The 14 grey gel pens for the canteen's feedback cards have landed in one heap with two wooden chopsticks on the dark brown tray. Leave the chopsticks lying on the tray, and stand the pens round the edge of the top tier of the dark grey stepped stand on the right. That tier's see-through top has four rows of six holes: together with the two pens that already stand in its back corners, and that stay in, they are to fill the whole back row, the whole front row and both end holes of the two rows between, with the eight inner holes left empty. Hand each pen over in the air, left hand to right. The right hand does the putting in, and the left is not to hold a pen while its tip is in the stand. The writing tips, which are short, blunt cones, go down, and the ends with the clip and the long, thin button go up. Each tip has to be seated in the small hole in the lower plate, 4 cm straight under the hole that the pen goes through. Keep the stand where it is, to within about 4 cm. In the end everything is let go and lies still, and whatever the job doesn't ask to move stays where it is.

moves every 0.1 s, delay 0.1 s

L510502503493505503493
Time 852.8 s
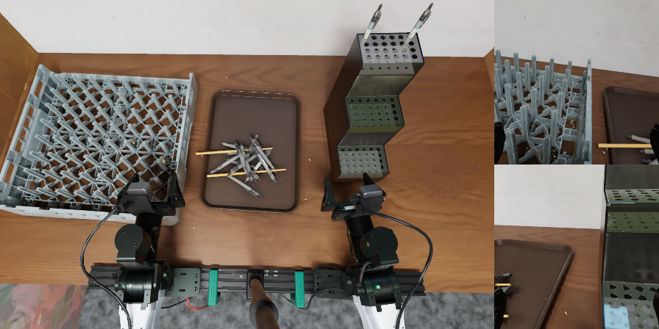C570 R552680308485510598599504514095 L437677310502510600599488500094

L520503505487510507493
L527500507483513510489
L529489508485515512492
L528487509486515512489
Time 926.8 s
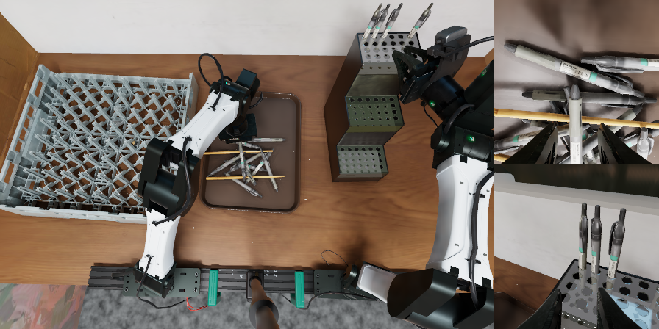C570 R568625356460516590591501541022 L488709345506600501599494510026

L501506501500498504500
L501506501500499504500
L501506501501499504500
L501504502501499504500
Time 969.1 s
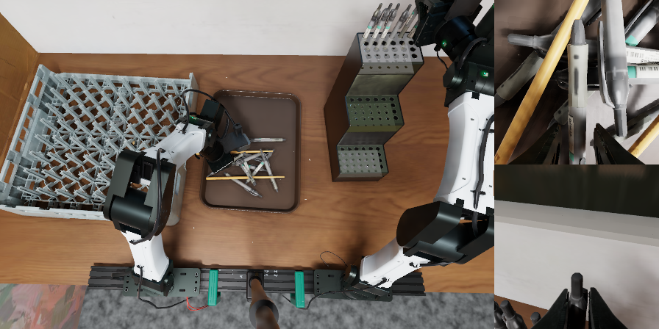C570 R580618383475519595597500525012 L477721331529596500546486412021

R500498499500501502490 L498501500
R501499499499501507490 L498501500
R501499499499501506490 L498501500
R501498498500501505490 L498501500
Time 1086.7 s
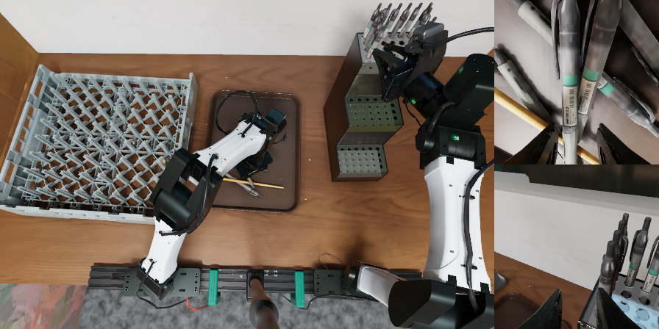C570 R558624356456517588590502544021 L493718323489599492587514547025

L496506500
L497505500
L497503501
L497502501
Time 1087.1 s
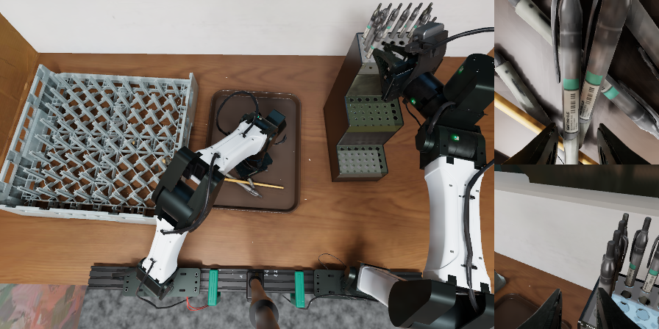C570 R558624356456517588590502544021 L493720323488599491587515547025

L497502501
L497502501
L497502501
L498502500
L498502500
L498502500
L498502500
L498502499
L498501499
L498501499
L498501499
L499501499
L499501498
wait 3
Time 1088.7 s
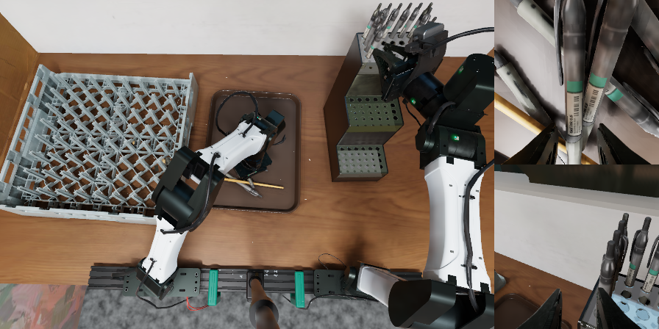C570 R558624356456517588590502544021 L493720323487599490587516547025

L500501500499500501500
L500503499
L501503500500500501475
L501500501500500500475
L501499501500500500491
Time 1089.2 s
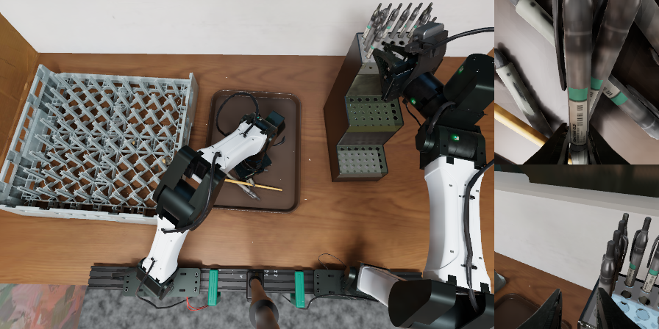C570 R558624356456517588590502544021 L492721322487599489587517547011

L501499501500500500491
L501499501501500500491
L501499501
hold
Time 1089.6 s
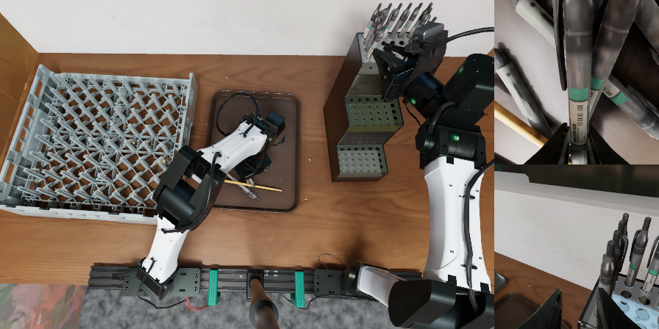C570 R558624356456517588590502544021 L492721322487599489587517547010

L503486504504500498491
L506473507507500495491
L507456509509500493491
L508440511512500492491
L509433510512506491491
L511432511512513491491
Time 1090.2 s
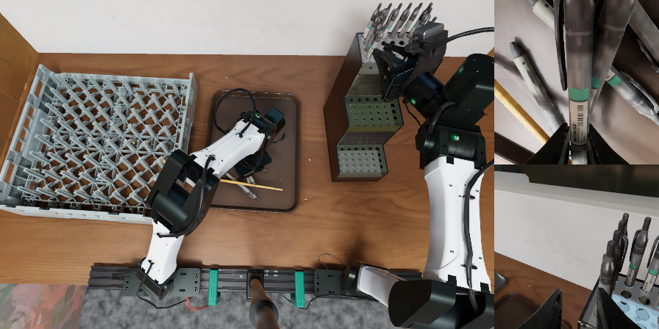C570 R558624356456517588590502544021 L493713323490599493587513547010

R491508492494498507500 L511440508511521492491
R482517484489497514500 L511446506511527493491
R474522476484496520500 L510450505512530493491
R468516470484494524500 L511449503512533493491
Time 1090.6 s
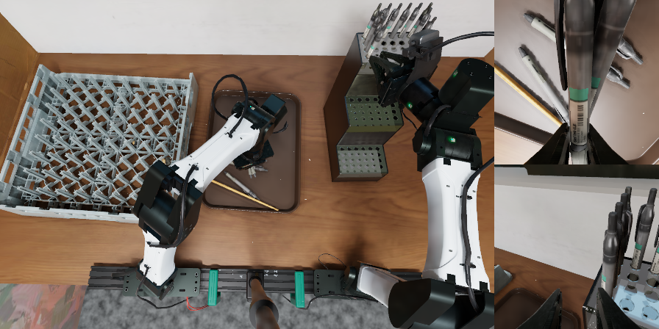C570 R557630355456522587590512543021 L494700325496600501595504532010

R463510467485493525505 L512448502512534493491
R462512467484493526505 L513447501513535493491
R462514468484493527500 L513447500512535492491
R463515469483493527500 L513447499512535492491
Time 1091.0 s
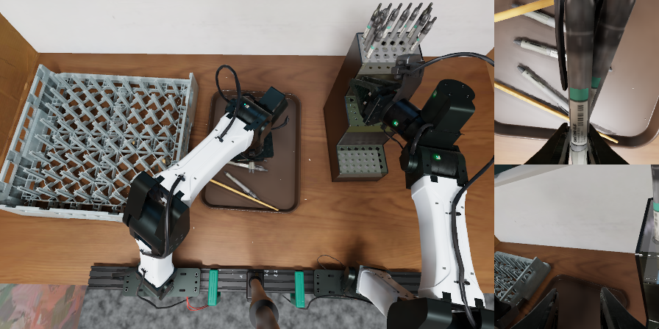C570 R548639346447526581582540541026 L496690326502600509600498502010

R464514469483493527500 L513447499512535492491
R464513469483493527500 L512447498512535492491
R465513469483493527505 L512447497512535492491
R465513468482493527505 L511447497512535491491
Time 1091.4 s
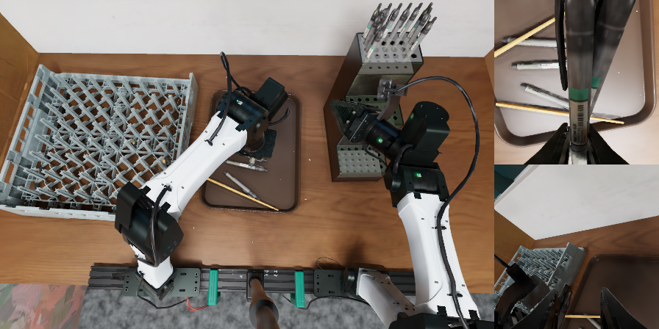C570 R539647338438525574567566534027 L499679326511599514595494469010

R465514468481493527500 L511446497512535491491
R465515468481493527500 L511446496512535491491
R465514473481493526500 L507456497510525492491
R465514477482494524500 L504468498508516494491
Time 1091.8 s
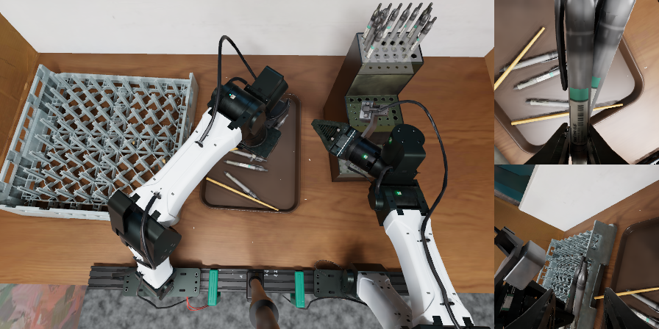C570 R529654330428520567546586523030 L502669325520597514580492440010

R463509493486495517500 L502477497506508495491
R461506507490497511500 L501478498505504495491
R474503511494500506500 L501478498505503495491
R488498508497502504500 L501478498505502495491
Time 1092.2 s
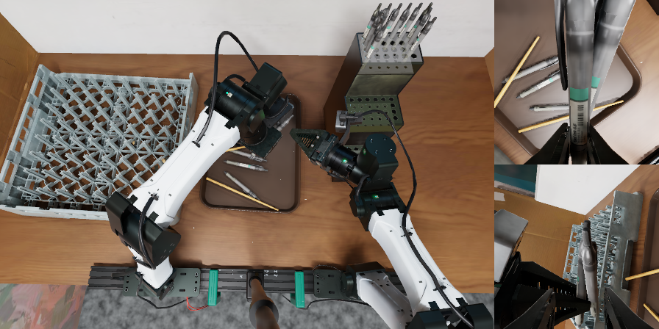C570 R517660328421517559530595513030 L502668324523596514574492433010

R497488504502502503500 L500480499505501496491
R496488502503501502500 L500485499503500497491
R496489500 L500494500
R495490500
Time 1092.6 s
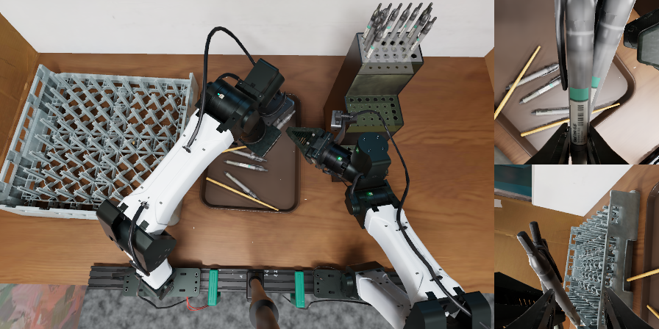C570 R516661329422517561528595510030 L502662324527595518573492432010

R497490500 L499503500
R498491500 L500503500
R499492500 L500503500
R499492500 L500503500
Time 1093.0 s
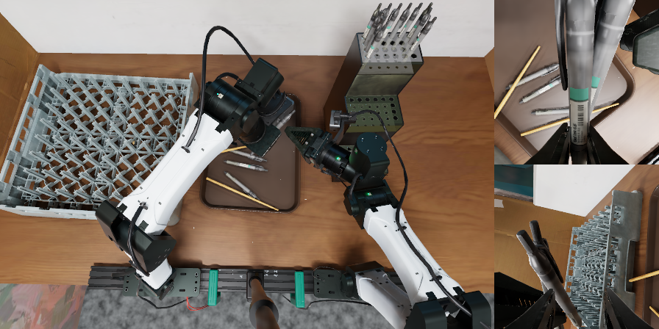C570 R515660329422516561528596510030 L502662324527595518573492432010

R499493500 L500503500
R499493500 L500503500
R500495500 L500503500
R500497500 L500503500
L500503500
